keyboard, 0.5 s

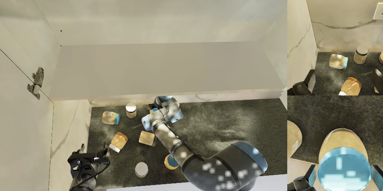R 127 1011 509, -7 98 20, -95 0 -33, 85. L -188 690 164, -7 55 83, 100 0 8, 87. Camera 1109, 3 86 51, 100 -3 0

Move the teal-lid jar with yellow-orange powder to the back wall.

R> d1 r19 s4 q5 l1 x28
